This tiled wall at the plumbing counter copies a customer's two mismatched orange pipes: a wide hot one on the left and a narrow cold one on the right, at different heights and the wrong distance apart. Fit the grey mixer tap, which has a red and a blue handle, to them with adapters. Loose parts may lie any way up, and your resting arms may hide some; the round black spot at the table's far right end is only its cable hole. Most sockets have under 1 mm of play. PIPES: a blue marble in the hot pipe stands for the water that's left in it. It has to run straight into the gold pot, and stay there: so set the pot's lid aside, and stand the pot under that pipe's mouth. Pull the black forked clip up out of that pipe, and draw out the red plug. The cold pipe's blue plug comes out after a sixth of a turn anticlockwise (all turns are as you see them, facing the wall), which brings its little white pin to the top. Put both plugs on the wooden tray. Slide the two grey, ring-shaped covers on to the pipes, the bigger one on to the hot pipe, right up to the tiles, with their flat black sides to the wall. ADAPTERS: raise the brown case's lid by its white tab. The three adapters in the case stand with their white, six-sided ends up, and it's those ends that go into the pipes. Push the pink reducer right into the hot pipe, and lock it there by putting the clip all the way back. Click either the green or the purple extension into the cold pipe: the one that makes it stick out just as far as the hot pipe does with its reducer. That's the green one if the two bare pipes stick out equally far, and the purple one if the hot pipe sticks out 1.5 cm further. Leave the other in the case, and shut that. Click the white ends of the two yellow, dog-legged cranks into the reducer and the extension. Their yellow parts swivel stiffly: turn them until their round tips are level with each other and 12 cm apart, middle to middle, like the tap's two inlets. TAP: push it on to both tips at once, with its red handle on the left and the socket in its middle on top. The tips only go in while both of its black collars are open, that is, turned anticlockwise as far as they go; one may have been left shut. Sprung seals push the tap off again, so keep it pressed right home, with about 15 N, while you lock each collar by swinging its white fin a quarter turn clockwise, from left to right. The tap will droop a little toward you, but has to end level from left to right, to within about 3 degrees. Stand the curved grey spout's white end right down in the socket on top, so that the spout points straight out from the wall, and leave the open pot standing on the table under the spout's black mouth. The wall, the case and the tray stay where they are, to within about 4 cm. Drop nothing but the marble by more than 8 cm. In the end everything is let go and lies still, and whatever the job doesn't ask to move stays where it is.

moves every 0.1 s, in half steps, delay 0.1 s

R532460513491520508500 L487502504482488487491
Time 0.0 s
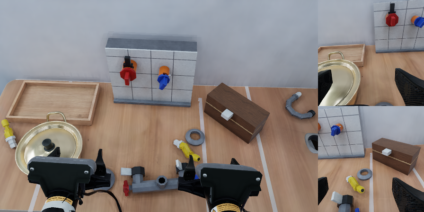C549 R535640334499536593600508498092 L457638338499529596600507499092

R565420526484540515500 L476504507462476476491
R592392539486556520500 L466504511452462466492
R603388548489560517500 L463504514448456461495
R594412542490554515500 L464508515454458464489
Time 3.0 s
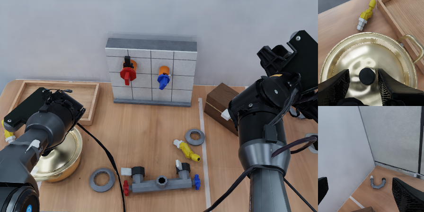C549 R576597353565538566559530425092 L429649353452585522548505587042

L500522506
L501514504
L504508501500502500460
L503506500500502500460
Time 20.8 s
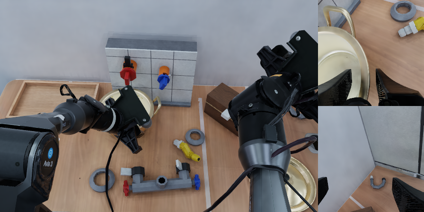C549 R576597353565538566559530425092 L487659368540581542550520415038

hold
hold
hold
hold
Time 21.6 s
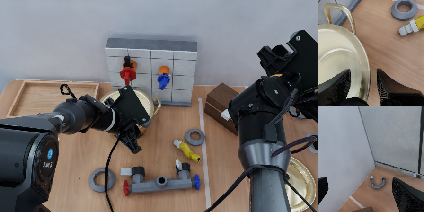C549 R576597353565538566559530425092 L486657368538582542550520416038

L493396513524464476500
L497394531531446466500
L495398544534436461500
L491402554534432458500
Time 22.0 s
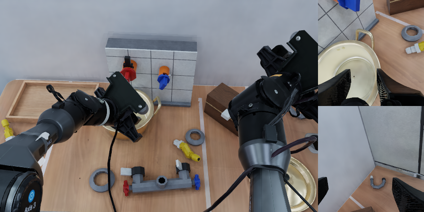C549 R576597353565538566559530425092 L485641372536569562571523433038

L485402556534430455500
L478402558534430455495
L473404558534430455495
L473416563534436461495
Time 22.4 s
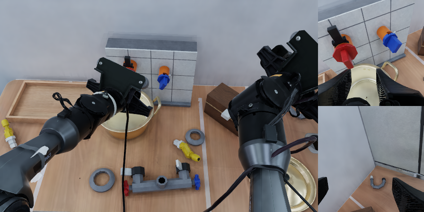C549 R576597353565538566559530425092 L484627382521549585594514469035

L474426570533444465500
L481454549521464479500
L490476524513482490500
L496488507506494497500
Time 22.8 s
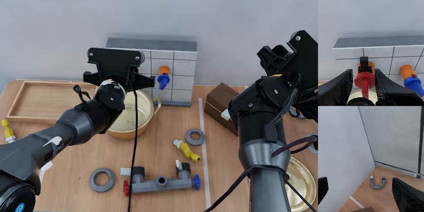C549 R576597353565538566559530425092 L481619390504535593600502495033

L500494503
L501494501
L500494503
L500494503
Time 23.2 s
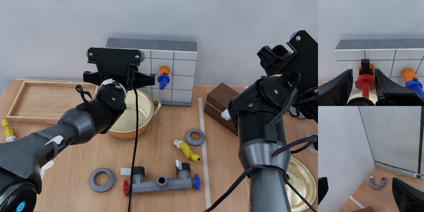C549 R576597353565538566559530425092 L481618391504535594600501495033

hold
hold
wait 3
L503508520501502501500
L504516538
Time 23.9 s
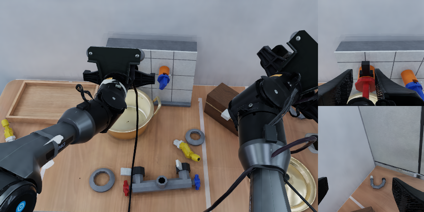C549 R576597353565538566559530425092 L481618391504534594600502495033

L504516544
L500512540
L496506524
L493502510
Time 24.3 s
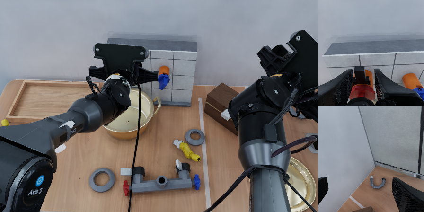C549 R576597353565538566559530425092 L483621398506534594600503493033

L491500503501498499467
L491498503501498499467
L493500501501498499482
L497500500501500499486
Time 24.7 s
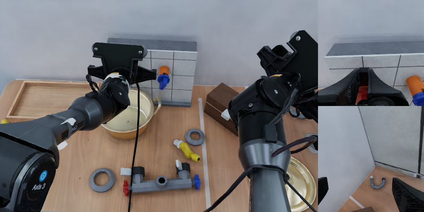C549 R576597353565538566559530425092 L482621398504534594600503494014

L500500500500500497486
L500500500499500499486
hold
hold
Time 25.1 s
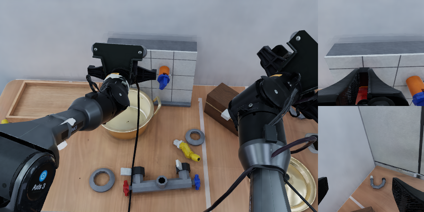C549 R576597353565538566559530425092 L482621398505533594600503494014

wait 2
L500490500
L500480500
L501470499
L500462497
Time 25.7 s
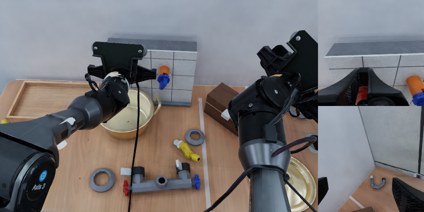C549 R576597353565538566559530425092 L482621399504536593600503494014

L500452497
L500442497507500499490
L499430496509500497490
L499434496506500497490
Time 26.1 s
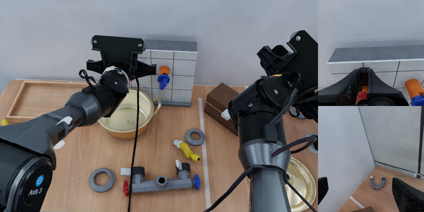C549 R576597353565538566559530425092 L482615399504535593600503494014

L501456496
L500476494
L500492494
L501494496
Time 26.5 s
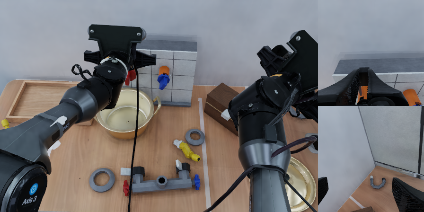C549 R576597353565538566559530425092 L481610399504534594600503495014

L501492496
L501492496
L501494496
L500496497
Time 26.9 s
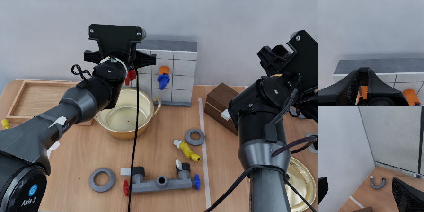C549 R576597353565538566559530425092 L482610399505534594600502494014

hold
hold
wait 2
L490496470503520523490
L481490440507538544490
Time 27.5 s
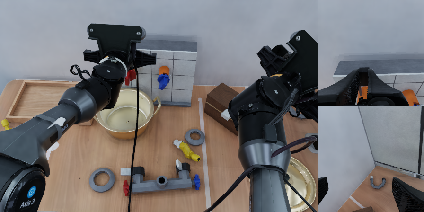C549 R576597353565538566559530425092 L481609397506533594600503493014

L477510422501550564490
L478536418495552575490
L481570429485550579490
L482592439479544579490
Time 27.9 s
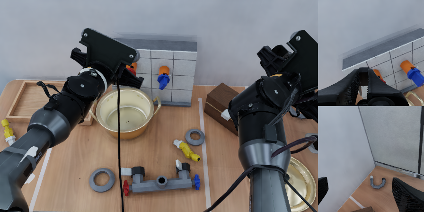C549 R576597353565538566559530425092 L478612384521538590585538464014

L474606442472542578490
L465610439470540575490
L454608436468540573490
L448606433465540573490
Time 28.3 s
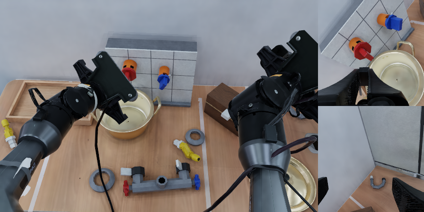C549 R576597353565538566559530425092 L473629373521561577551560438014

L445604439464544572490
L444602446463546570490
L444598451461548566490
L442598453457548565490
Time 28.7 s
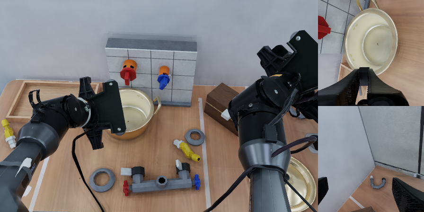C549 R576597353565538566559530425092 L465643364512580559508558419014

L437592453456550563490
L431586453453552563490
L424574451451552562490
L420566453451552562490
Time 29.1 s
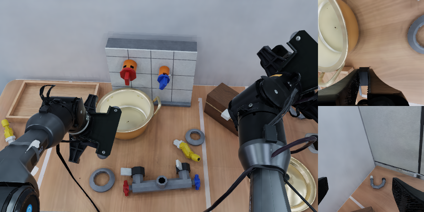C549 R576597353565538566559530425092 L454656356496593536467533411014

L428570461460546551490
L439578470466538542490
L463574480477522525490
L482564490489512511490
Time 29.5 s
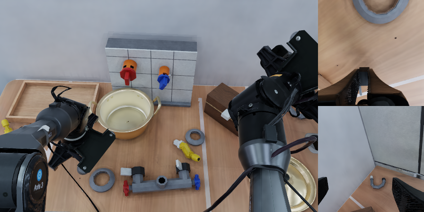C549 R576597353565538566559530425092 L444666350478596520444505417014

L496540499497504503490
L500526500
L500516497
L499514496
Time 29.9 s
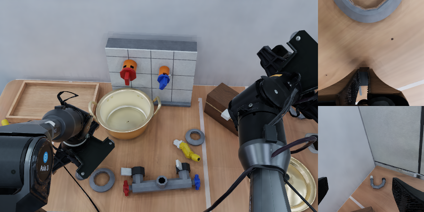C549 R576597353565538566559530425092 L443669351478595521443505418014

L499514493
L499514493
L499510496
L499506499
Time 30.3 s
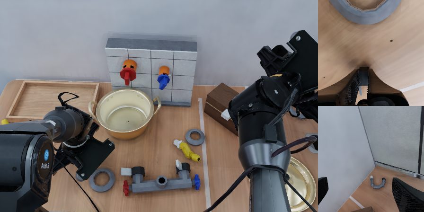C549 R576597353565538566559530425092 L443670350478595520443503418014

hold
hold
hold
R464526524496482507492 L501502499499500501514
R429552547490464513492 L501502499499500501512
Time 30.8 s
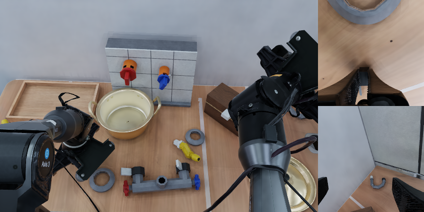C549 R576597354564539566559530425089 L443671350477595520443503418016

R399570565486450517495 L501500499499500499509
R385574571486446517500
R376572565490444518495 L501466499
R374566560493444518500 L503432497501498499500
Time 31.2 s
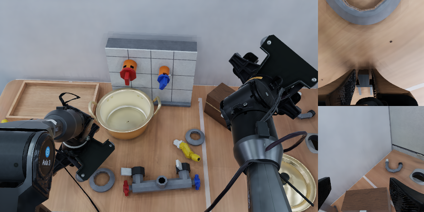C549 R560609365539550577575530442082 L443671350478596519442503418025

R368558551497446520492 L491408511511474486500
R364554547500446520493 L479400521519450473500
R361548541504448518489 L470402529527434462500
R360542537508450520492 L467404532532428458500
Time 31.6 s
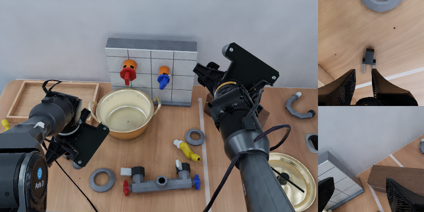C549 R539620373509555583586538466071 L440656354483596523463516409025

R358536533514454520486 L463396534536428457500
R361530530520458520489 L461388535540430455500
R385524523520466517481 L457374534546434455500
R426520516520486509485 L473408521533456468500
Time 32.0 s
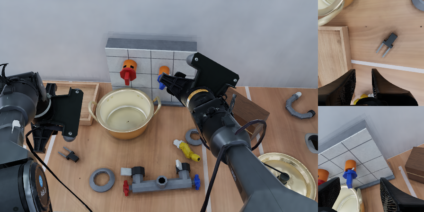C549 R517628379482550585587548491050 L433641360493592538507539408025

R438524514523496506493 L472400520534458469500
R463538522521508496486 L463380519543454466500
R486552531520518489487 L452352522553446462500
R505534526514516489493 L470388518540462472500
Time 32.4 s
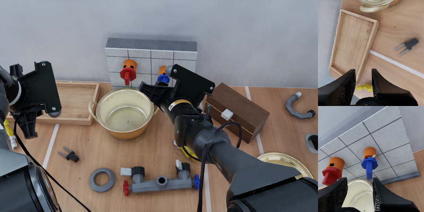C549 R507635382479542588587549497031 L426624363496583555538552424025

R511508514510510493500 L491436508521482485500
R507492507507506496500 L504472501510494493500
R506492503504504499500 L507482499506498497500
R506494503 L504482499
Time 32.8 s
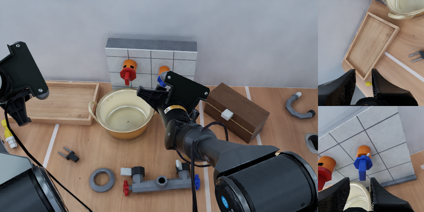C549 R508637383484540590588546495030 L425619365496579561546555431025

R504494504 L504482499
R503494503 L503484500
R501496501 L503488500
L500494500
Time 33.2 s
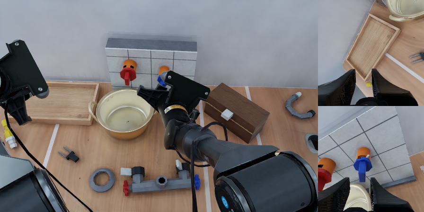C549 R508636384485539591588547495030 L425617365496578562547556432025

hold
hold
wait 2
R497504514
R494508525500498500500
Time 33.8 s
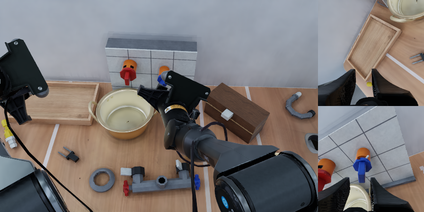C549 R508637384485540591588546494030 L425616365496578563548557433025

R494508531
R493504530501496501500
R497500525
R498500524
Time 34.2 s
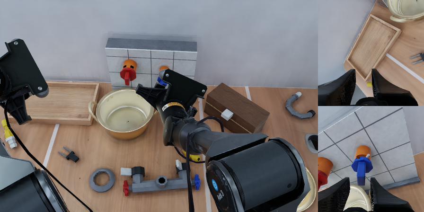C549 R507639388483540590589546496030 L425616365496578563548557433025

R500498523
R501498521
R501496516
R501494510
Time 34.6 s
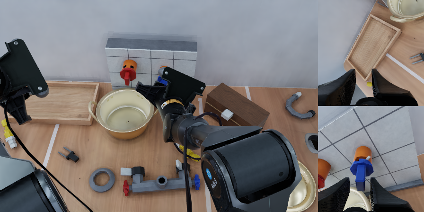C549 R506640390483541590589546496030 L425616365496578563548557433025

R501494507503502503470
R503492506503502503470
R503494506501500501485
R501494504501500501490
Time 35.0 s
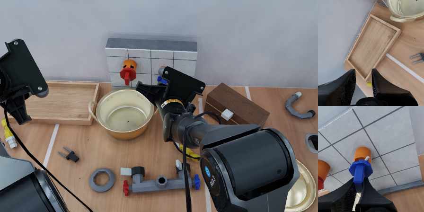C549 R506640391483540590588547496010 L425616365496578563547557433025

R501494504501500501490
R501494504501500501490
R501494504
R501494504
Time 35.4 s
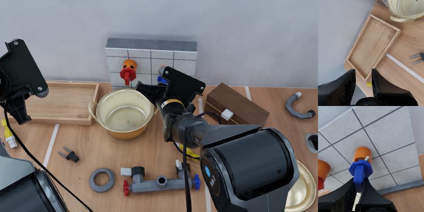C549 R506640391483540590588547496010 L425616365496578563547557433025

R501494504
R501494504
R501494504500502483490
R504494504499502467490
R504494504498502458490
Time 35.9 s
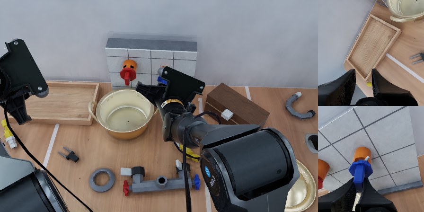C549 R507640391486542590591540495010 L425616365496578563547557433025

R504494504498502455490
R503494503498502452490
R504494504498502452490
R506494506498502452490
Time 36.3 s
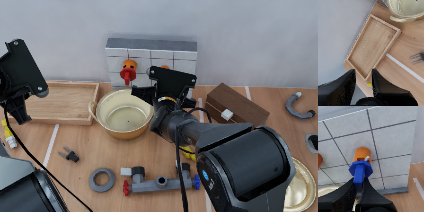C549 R508639390498546589599515494010 L425616365496578563547557433025

R504494504499500453490
R501492504498500455490
R501492504498500455490
R501492504498500455490
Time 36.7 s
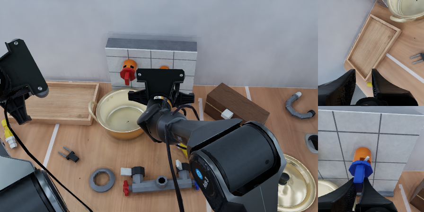C549 R508638390510546588599489495010 L425616365496578563547557433025

R500492506499500456490
R499492504499500456491
R499490504499500456490
R499490504499500456490
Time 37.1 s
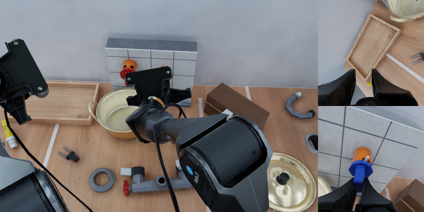C549 R508637390522544587593464495010 L425616365496578563547557433025

R499490504498500458490
R497490506500498472490
R497492506500498486490
R494492506
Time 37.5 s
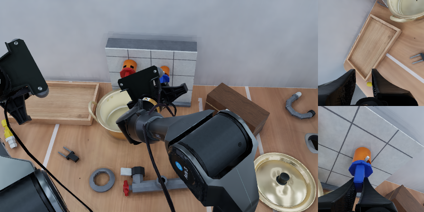C549 R508636390529540587585447496010 L425616365496578563547557433025

R494492506
R494492506
R494492506
R494492506
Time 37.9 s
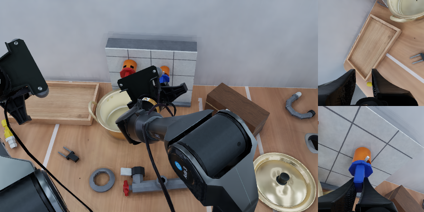C549 R508636390530540586585447495010 L425616365496578563547557433025

R494494506
R494494500
R493494493
R494494491
R496494487
R496496482
R495496480
R495496477
R495496474
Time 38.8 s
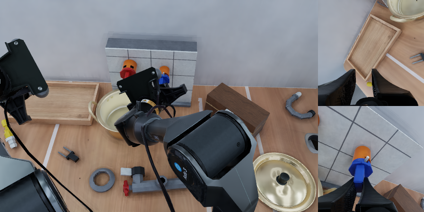C549 R508636389531539587584446495010 L425616365496578563547557433025

R495496477
R495496477
R496496476
R496496476
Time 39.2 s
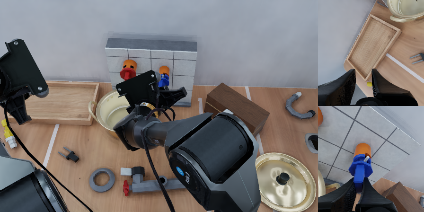C549 R508636386531540587584446495010 L425616365496578563547557433025

R496496476
R496496476
R500498477
R506500483
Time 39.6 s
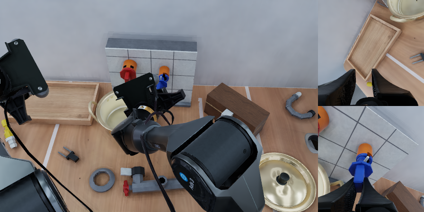C549 R506635384529539588584446496010 L425616365496578563547557433025

R509504486
R507504487
R507504490
R507504490
R507504490
